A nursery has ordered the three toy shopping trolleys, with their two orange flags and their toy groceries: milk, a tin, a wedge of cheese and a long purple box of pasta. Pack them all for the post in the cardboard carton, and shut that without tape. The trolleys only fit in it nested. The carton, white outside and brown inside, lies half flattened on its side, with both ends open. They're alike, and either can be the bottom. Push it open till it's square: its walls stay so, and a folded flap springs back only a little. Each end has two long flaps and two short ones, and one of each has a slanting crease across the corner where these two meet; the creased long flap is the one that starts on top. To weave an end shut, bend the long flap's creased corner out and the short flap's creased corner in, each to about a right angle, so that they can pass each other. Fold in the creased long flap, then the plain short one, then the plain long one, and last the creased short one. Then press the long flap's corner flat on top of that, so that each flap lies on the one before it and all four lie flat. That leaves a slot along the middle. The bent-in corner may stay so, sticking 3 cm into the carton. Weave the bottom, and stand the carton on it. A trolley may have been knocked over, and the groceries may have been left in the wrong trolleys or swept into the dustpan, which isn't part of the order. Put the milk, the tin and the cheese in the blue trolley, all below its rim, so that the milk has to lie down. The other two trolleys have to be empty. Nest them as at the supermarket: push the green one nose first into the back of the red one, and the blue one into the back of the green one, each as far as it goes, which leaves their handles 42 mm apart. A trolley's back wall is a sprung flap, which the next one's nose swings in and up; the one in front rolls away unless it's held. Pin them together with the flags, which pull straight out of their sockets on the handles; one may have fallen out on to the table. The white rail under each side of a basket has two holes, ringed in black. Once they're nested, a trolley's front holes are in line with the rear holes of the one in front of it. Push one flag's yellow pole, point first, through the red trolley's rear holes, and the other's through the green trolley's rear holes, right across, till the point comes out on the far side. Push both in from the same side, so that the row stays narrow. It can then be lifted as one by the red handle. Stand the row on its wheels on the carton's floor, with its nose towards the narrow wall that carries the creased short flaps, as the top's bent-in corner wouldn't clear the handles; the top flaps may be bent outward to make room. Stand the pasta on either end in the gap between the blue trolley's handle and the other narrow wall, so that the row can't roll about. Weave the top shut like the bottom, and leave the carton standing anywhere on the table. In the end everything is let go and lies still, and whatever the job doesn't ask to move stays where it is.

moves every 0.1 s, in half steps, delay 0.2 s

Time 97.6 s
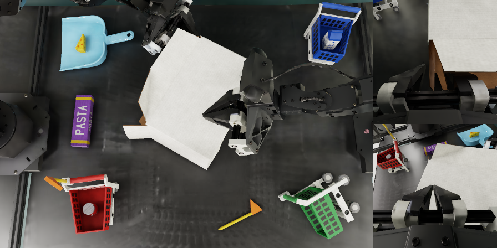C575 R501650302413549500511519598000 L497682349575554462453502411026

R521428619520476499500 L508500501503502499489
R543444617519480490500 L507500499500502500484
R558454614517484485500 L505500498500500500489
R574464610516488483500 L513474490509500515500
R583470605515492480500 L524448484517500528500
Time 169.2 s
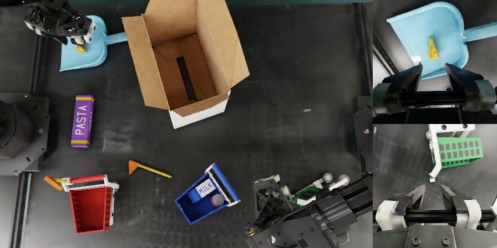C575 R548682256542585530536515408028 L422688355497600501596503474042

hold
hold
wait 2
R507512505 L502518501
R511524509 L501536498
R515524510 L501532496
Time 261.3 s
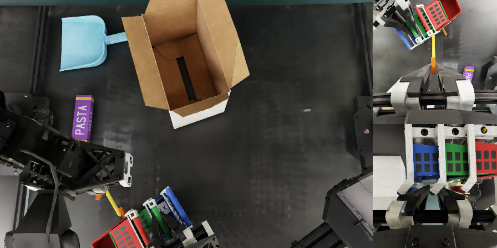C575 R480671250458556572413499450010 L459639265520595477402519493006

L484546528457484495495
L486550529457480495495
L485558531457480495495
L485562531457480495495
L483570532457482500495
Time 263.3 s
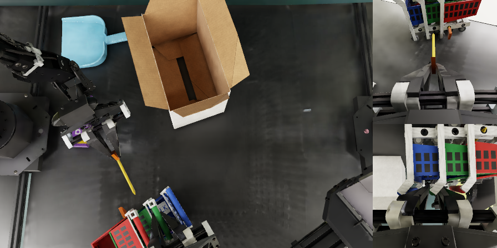C575 R480671250458556572413499450010 L453687282549544424414507449006

L491518479493500506495
L490516477493500506495
L490516472494502504495
L490516472496502505495
L487514478496502505495
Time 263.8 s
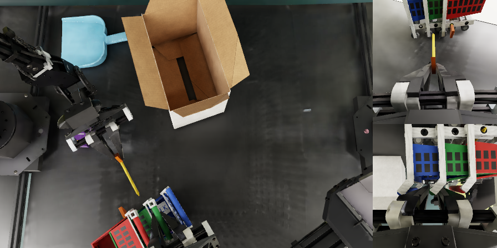C575 R480671250458556572413499450010 L454690280549543424415505447006

L486510481
L486508488
L484508487
L484506487
L486506488
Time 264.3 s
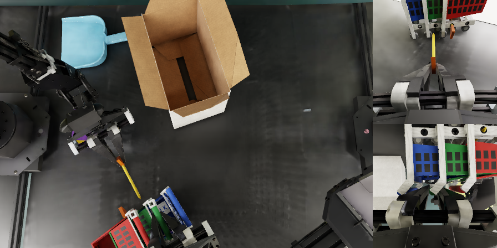C575 R480671250458556572413499450010 L454691279549543424415505447006

L487506488
L491502490
L493500495
L497500497
hold
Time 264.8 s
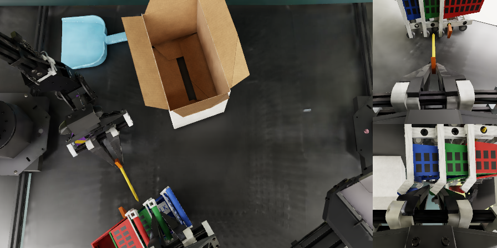C575 R480671250458556572413499450010 L453692278548543423415503448006

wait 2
L503494493497496497495
L507490488493494495495
L508492486494496498495
L507498488
L505500487
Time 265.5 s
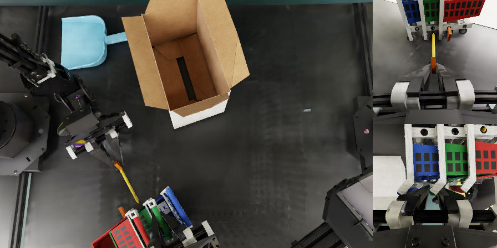C575 R480671250458556572413499450010 L453690276551540423416503446006

L506500490
L503500493
hold
hold
hold
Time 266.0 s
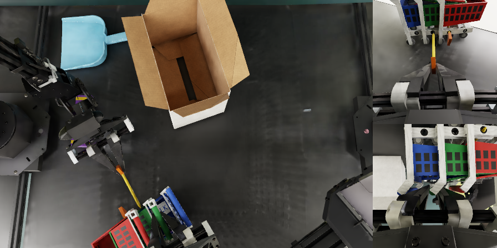C575 R480671250458556572413499450010 L454690274551539423416503446006

L504502501
L506504500
L507502499
L505502498
L509500495
L511500494
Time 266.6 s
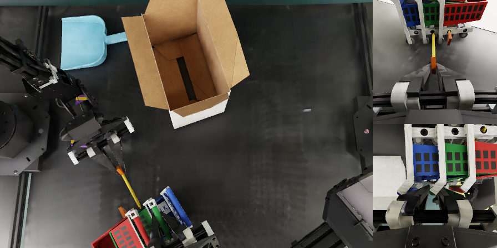C575 R480671250458556572413499450010 L454691274550539423416502446006

L512500492
L512500492
L514500493
L514500493
R496500505 L515500491
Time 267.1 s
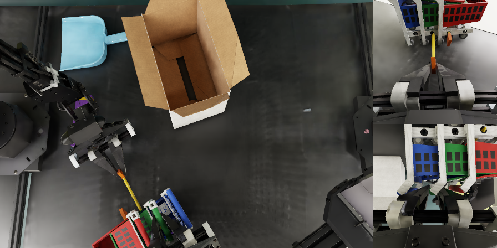C575 R481671249458556571414499450010 L455691271550540423416502446006

R496500509 L517498490
R496500509 L515498489
R496500511 L518498488499498497495
R496500511 L500500500500500500495
R496500511 L500500500
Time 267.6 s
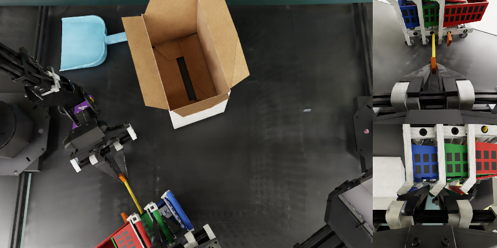C575 R481671248457556571414499449011 L456691269550540423416501446006

R496500509
R497500507
R497500507
R498500506500500500514 L501498503498500499495
R498498506500500500505 L504500506497498497495
R503500499 L503500510
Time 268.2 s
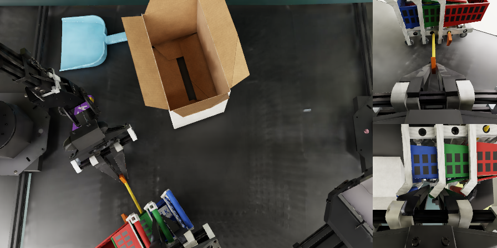C575 R480671249457556571414499449012 L456691269550540423416501446006

R513510484 L506500513495496496495
R518510466 L506500513
R521512459 L503500510
R519512458497496497500 L503500508
R516512459497494497500 L502500505
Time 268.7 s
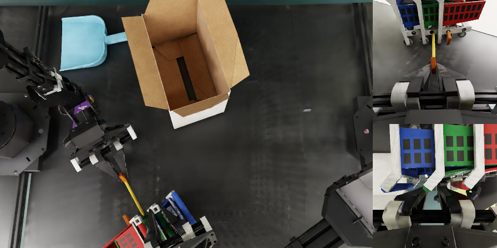C575 R479669253459555573412499452016 L456691270551538423416501445006

R514512460496494499493 L504500506
R516514461499492497493 L505500504
R516516461499492497486 L506500502
R516514461499494497486 L504500501
R515514463499494497487
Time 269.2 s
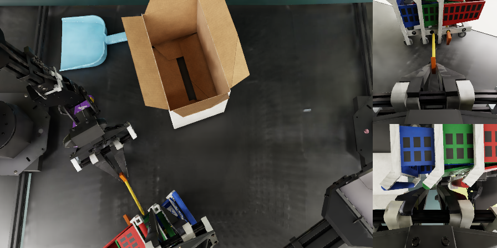C575 R480669252460555573412498453013 L456691270552538423417501444006

R513514467499494497490
R509514473499494497490
R507514481
R507514483
R507514483
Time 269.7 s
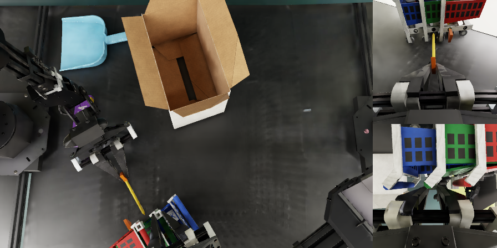C575 R481669250458555573413498451013 L456691270552537423417501444006

R506514485
R506514485
R508514486
R508514486
R508514486
R508514486
R507514488499498497507 L500498515500494500495
R507514488 L501494530500486500495
R507514488499498497514 L528496544500478500495
R507514488500498496506 L550496546499474502495
R505510493 L549496535500480500495
R499504508500500496500 L561496531500480500495
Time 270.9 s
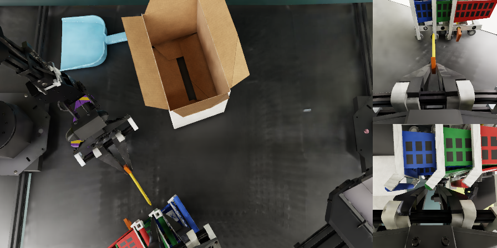C575 R482670246457557570414498449022 L461691276560537429423501436006

R496504516498498495500 L570498530500480500495
R498504510497496492500 L565500498499488502495
R502504505496494490500 L555500464499500502495
R503498503494494489500 L546500439499510502495
R504490501493494491500 L543500437499512502495
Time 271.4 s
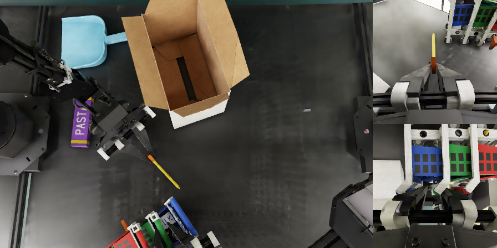C575 R483673244457559568416500446020 L474691279567537436430502428006

R504488501495496496500 L530500458502508501495
R501488507 L527498466500508500495
R499488508 L525498469500508500495
R500488506 L525498469499508502495
R499488508 L519498475500506500495
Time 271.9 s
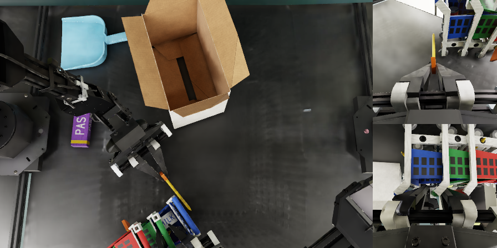C575 R483673243457562565418502443020 L481691270562537431425502434006

R499490508 L515498480500506500495
R500488506 L514498482500506500495
R498490506 L516496483500506500495
R496490505 L514496482500506500495
R498492506 L514496482500506500495
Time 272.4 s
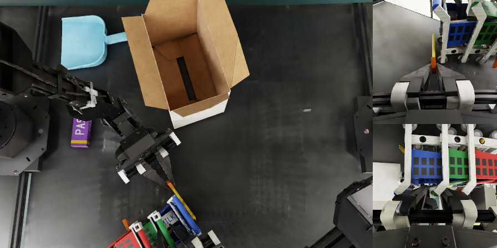C575 R484673243457563565418502443020 L484691266558537428422502437006

R498494506 L514496482500506500495
R496496505 L513496484
R496498505 L509496489
R499498504 L505496493
L503496497
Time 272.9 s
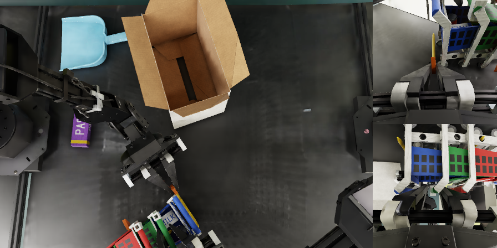C575 R484672243457563565418502443020 L486691263556538426420502440006

L503496497
L503496497
L503496497
L503496497
L503496497
L503496499
hold
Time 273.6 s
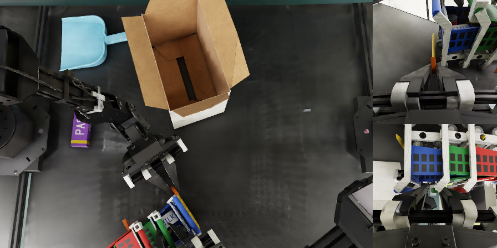C575 R484672244457563565418502444020 L486691263556538426420501440006

hold
hold
R500500500498500499490
R500500500500498500490
R500500500500500500494
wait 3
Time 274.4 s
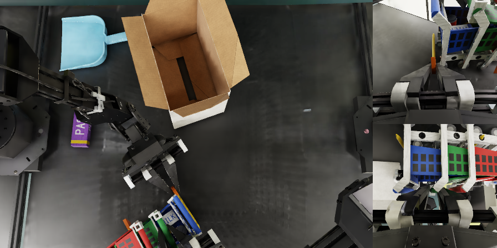C575 R484672244457563564418501443011 L486691262556538426420501440006

R498498499500500500489 L499496497502504501495
R498500499500500500489 L494496493504508501495
R498500499500500500490 L496494494502508501495
L494494493502506501495
L494496493
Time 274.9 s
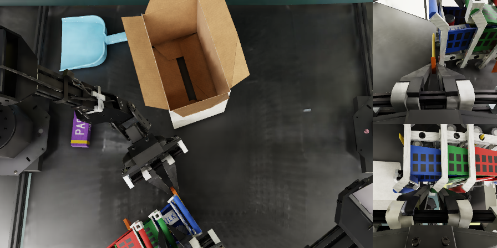C575 R484672244457563565418502443011 L486691262553539425418501443006

L492496493
L490498492
L489500491
L487502490
L484504491
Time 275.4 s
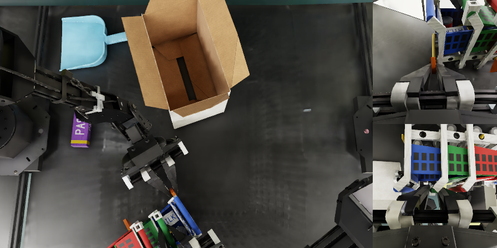C575 R484671243457563564418501443011 L485690261552539424418501443006

L484504491
L488502493
L490504494
L490504494
L490504494
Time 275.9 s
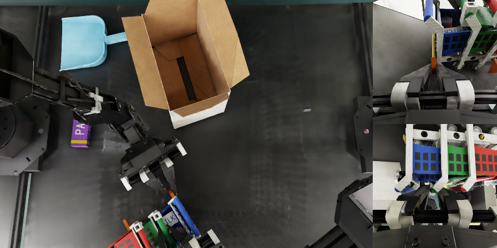C575 R483672243457563564418501443011 L485690261553539425418501443006

L491504496
L493502497
L494502498
L496502499
hold
hold
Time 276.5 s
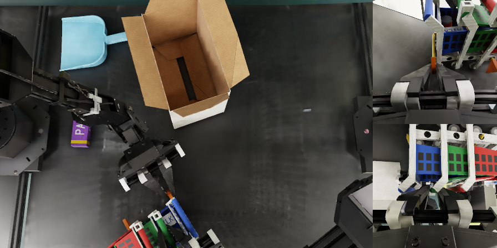C575 R483672244457563564418501443010 L484690260552540424417501444006

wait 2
L498500499501502498495
L496500499
L494502498498504499495
L495502496
L496502499
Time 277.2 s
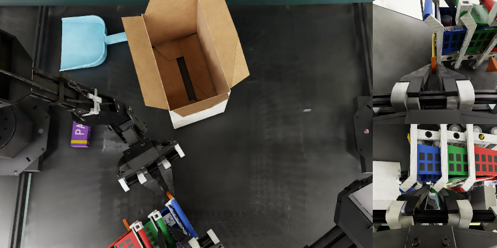C575 R483672244457563564418501443010 L483690260552539424417502444006

L496502499
L496504499
L496504499
L498504499
L500504500
L502504501
L504506501
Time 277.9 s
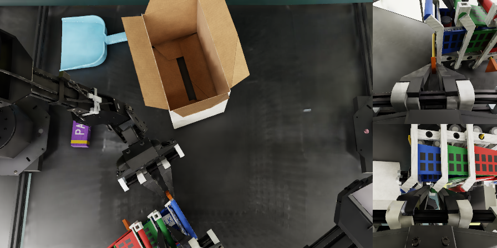C575 R483672243457563564418501443010 L483690260552538423417502445006

L504504501
L506504502
L504504501
L504504501
L504504501
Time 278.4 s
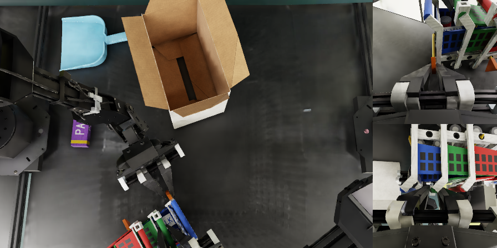C575 R483672244457563564418501443010 L483690260551538423416502445006

L504504501
L504504501
L504502501
hold
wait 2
L503500503502500501495
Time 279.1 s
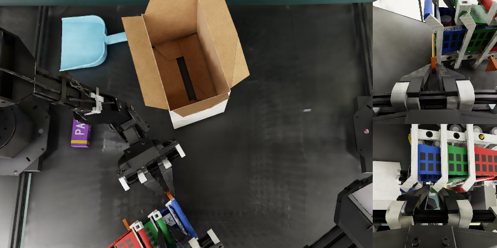C575 R483672244457563564418501443010 L483691260551539423416501446006

L507498505
L508498507
L509496510
L493498534500490500495
L479498558500482500495
L464496578500478500495
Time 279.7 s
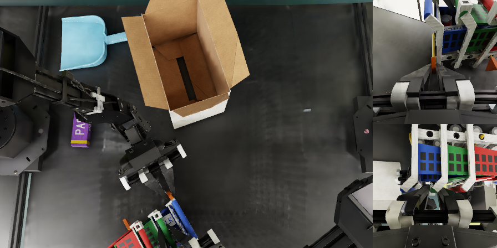C575 R483672244457563565418502443010 L483691261550540423416501446006

L459488580501480498495
L465488566501484496495
L459490559501488496495
L452492560499490497495
L455492557499492497495
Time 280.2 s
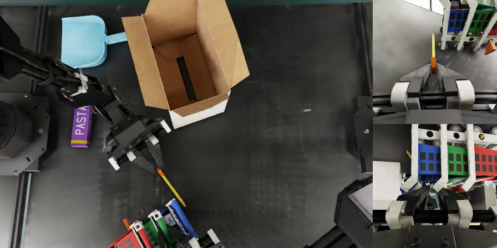C575 R483672244457563565418502443010 L476691275559540430423501436006

L445494525501500498495
L431494489501512498495
L438496477501514498495
L446496474501512498495
L450498473500510500495
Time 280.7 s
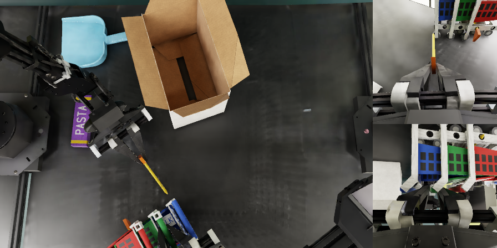C575 R483672244457563565418502443010 L464691279557540428421501439006

L455496473500512500495
L460496475499510497495
L466496478499508497495
L479498477
L490498477500504500495
